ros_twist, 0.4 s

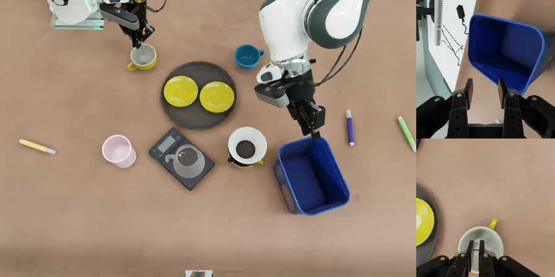R 242 -223 148, 26 -13 -96, -43 -90 0, 11. L 599 297 263, 65 37 -67, -58 -33 -75, 38. Camera 880 28 1038, -32 -1 -95, -1 100 0

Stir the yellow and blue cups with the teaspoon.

right_twist: {linear: {x: -0.066, y: 0.028, z: 0.001}, angular: {x: 0.00, y: 0.00, z: 0.00}}
right_gripper: {position: 0.000}
left_twist: {linear: {x: 0.000, y: 0.000, z: 0.000}, angular: {x: 0.00, y: 0.00, z: 0.00}}
left_gripper: {position: 0.038}
